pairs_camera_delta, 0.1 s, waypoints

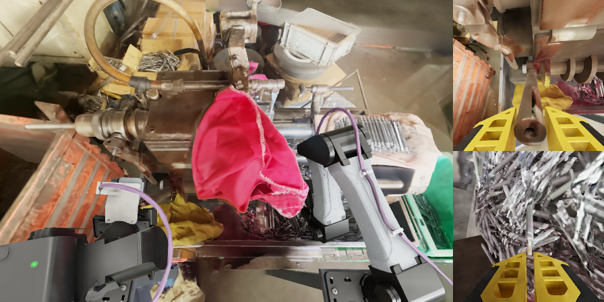R 239 161 780, -11 -18 98, 50 84 21, 4. L -185 127 452, -2 -24 97, 100 5 3, 26. Camera 539, -1 -48 -88

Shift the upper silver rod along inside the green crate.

R: position x=-29 y=-13 z=+1 rotation rx=+3.6 ry=-5.6 rz=-12.6 grip=-4 | L: position x=+0 y=+0 z=+0 rotation rx=+0.4 ry=+0.3 rz=-0.6 grip=-26
